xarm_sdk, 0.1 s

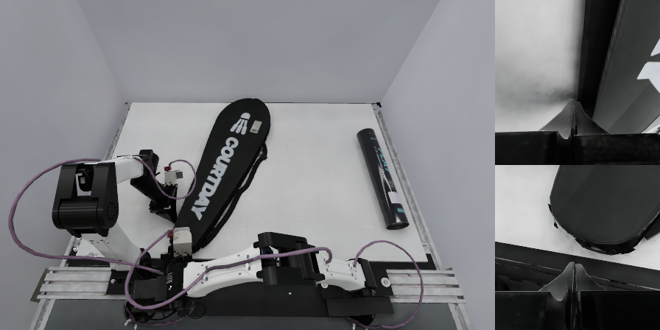R 58 210 36, 77 25 -59, 18 -97 -17, 0. L 198 248 18, -9 -43 -90, -12 -89 44, 0. Camera -163 -7 854, 57 1 -82, 1 -100 -1
right.set_servo_cartesian([57.7, 209.8, 36.1, -163.7, -52.0, -2.5])
right.set_gripper_position(0)
left.set_servo_cartesian([198.0, 248.0, 18.5, 154.0, 1.9, -8.5])
left.set_gripper_position(0)

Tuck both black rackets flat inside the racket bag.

right.set_servo_cartesian([80.4, 166.4, 26.9, -184.8, -57.2, 13.4])
left.set_servo_cartesian([197.9, 248.0, 18.5, 154.0, 1.9, -8.5])
